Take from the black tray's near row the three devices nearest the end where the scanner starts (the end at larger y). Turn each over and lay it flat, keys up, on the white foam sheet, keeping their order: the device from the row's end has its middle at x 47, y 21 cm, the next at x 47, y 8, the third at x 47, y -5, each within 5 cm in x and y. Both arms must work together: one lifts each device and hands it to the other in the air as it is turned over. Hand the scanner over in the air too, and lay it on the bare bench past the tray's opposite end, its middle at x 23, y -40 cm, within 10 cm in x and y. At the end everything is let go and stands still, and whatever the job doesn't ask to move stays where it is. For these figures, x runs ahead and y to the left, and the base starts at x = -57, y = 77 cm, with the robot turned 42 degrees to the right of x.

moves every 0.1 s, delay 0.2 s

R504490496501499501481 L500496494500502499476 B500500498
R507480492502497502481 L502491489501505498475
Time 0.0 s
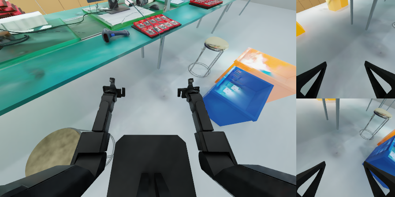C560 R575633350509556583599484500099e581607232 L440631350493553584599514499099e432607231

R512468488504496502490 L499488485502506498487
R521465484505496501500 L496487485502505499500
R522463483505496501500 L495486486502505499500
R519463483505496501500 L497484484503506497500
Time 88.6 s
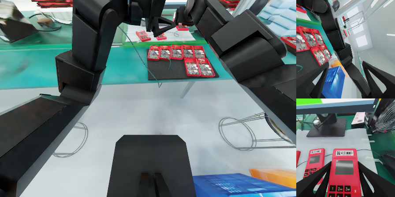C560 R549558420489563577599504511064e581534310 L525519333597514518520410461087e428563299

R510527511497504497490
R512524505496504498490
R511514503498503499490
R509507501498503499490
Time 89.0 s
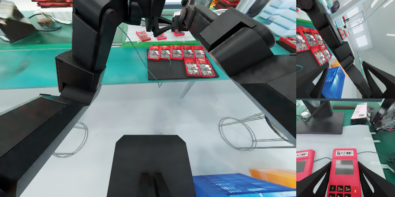C560 R549567424491564576599501510064e572531312 L525519333597514518520410461087e428563299

R505502501499502499522
R504502500499502499522
R504502500499502499519
R503503500
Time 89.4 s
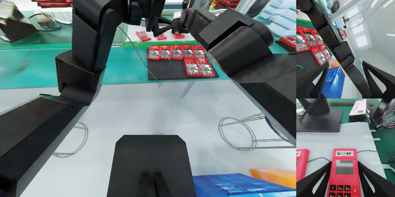C560 R550568425492565576600501509081e571530313 L525519333597514518520410461087e428563299

R503502500
R502502500
R502502500
R502495498
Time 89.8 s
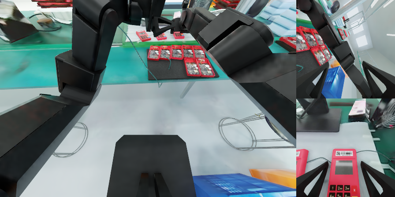C560 R550568425493565576600501509084e571530313 L525519333597514518520410461087e428563299

R502488495
R501475492
R505466489
R509479492
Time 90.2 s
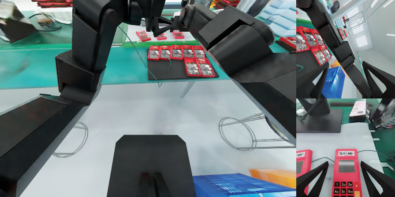C560 R548563423494566575600501508084e572530313 L525519333597514518520410461087e428563299

R506481491
R504482488
R505477489e516507495
R507480491e514507495
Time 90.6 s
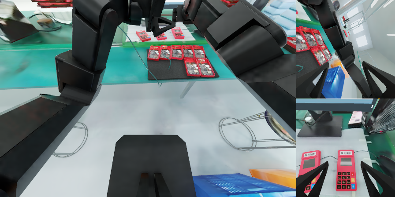C560 R549553419494566575600500508084e578530311 L525519333597514518520410461087e428563299

R505485491
R507491492
R509493493
R509495495
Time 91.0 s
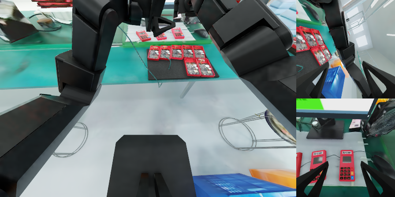C560 R548545416493565575600500509084e581530310 L525519333597514518520410461087e428563299

R509495495
R509495495
R510494496
R510494496
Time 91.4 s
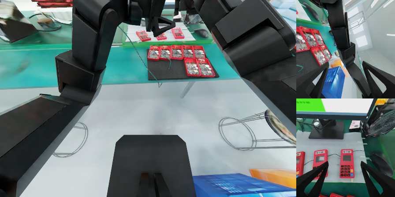C560 R548543415493566575600500509084e583530310 L525519333597514518520410461087e428563299

R510495497
R509497498
R509499499
R509499499
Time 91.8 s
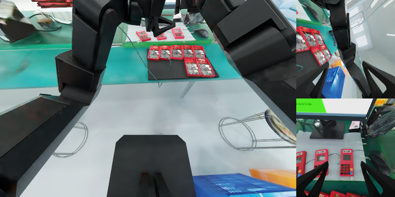C560 R548542414493566575600500509084e584530310 L525519333597514518520410461087e428563299

R509499499
R509500499
R508500499
R504501499
R501502500
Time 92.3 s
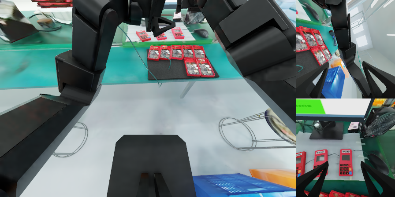C560 R550541414494565576600500508084e585530309 L525519333597514518520410461087e428563299

R500503500
R500503500
R500503500
hold
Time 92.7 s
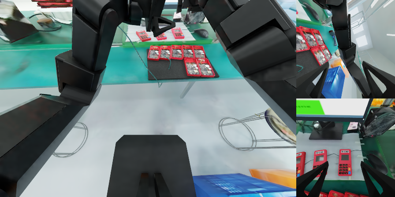C560 R551541414494565576600500508084e585530309 L525519333597514518520410461087e428563299

hold
hold
hold
hold
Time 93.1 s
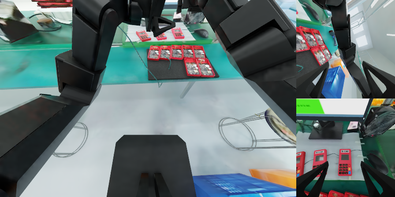C560 R551541414494565576600500508084e585530309 L525519333597514518520410461087e428563299

hold
hold
hold
hold
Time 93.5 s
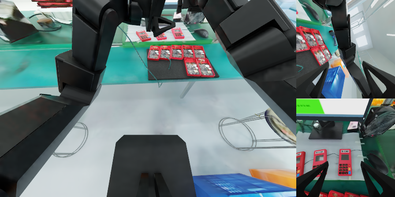C560 R551541414494565576600500508084e585530309 L525519333597514518520410461087e428563299

hold
hold
hold
hold
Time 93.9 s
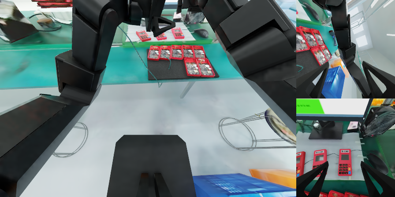C560 R551541414494565576600500508084e585530309 L525519333597514518520410461087e428563299

done
